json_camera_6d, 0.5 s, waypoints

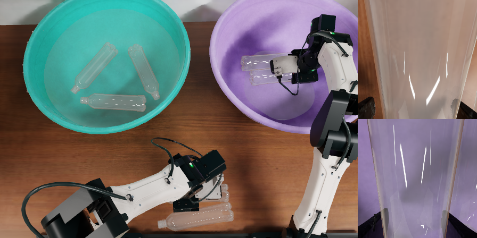R 372 -147 977, -4 16 99, -9 -98 15, 49. L 17 212 861, 1 38 93, 5 93 -38, 67. Camera 900, -2 -37 -93
{"right": {"position": [0.372, -0.147, 0.977], "rotation": [-0.995, 0.087, -0.050, -0.094, -0.984, 0.151], "gripper": 0.049}, "left": {"position": [0.017, 0.212, 0.861], "rotation": [0.999, -0.050, 0.013, 0.051, 0.925, -0.376], "gripper": 0.067}}

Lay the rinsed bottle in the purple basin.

{"right": {"position": [0.369, -0.140, 0.984], "rotation": [-0.995, 0.084, -0.054, -0.092, -0.983, 0.161], "gripper": 0.006}, "left": {"position": [0.017, 0.212, 0.862], "rotation": [0.999, -0.048, 0.016, 0.051, 0.925, -0.377], "gripper": 0.068}}
